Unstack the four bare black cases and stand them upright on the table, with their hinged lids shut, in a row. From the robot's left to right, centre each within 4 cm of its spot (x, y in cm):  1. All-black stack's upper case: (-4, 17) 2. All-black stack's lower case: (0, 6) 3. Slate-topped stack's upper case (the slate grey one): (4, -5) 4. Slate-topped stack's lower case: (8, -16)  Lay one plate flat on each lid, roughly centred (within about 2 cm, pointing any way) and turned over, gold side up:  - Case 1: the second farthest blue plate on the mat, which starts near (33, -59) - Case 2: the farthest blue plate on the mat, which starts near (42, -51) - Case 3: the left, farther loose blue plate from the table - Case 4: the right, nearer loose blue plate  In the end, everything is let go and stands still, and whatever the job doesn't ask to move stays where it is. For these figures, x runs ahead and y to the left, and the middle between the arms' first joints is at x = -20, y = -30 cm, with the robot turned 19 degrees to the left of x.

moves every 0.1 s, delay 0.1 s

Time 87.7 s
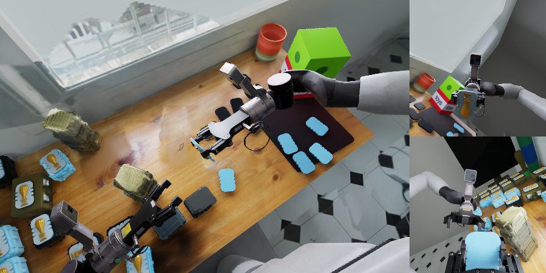C564 R494625301416505446458556571049e617589311 L483630280569476569540434437070e417598173

R498489495491506501490 L510497508500499493500
R497491495493505501490e510508495 L509497507501499495500
R495488496491507502490e510509495 L506495509501498494500
R496490494491507502490 L507497508500498494500
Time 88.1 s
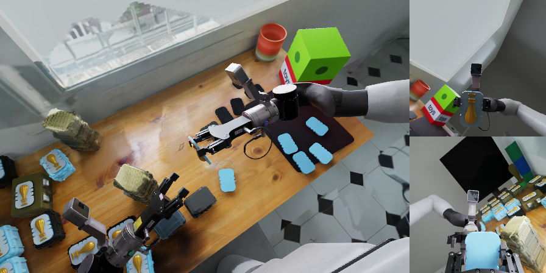C564 R492621299411497455464564567049e621591309 L486628283564469570535431437070e417602178

R497493496494504501490 L505498506500498496500
R496494496495503501490 L504499504500499497500
R495495497496503501490 L504498504500500497500
R495496496496503501490 L504498504500499497500
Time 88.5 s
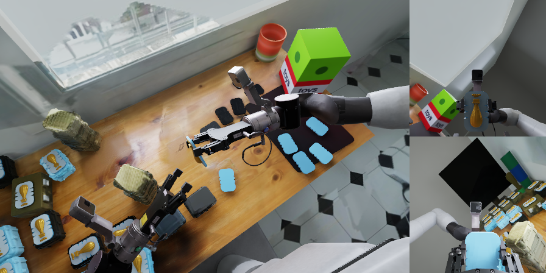C564 R491619298408493460467569564049e623592308 L487628285561466571533429438070e417605181

R494496497496504501490 L503498504501499497500
R495496497496503500490 L503499504500499497500
R497497498 L502499502
R499498499
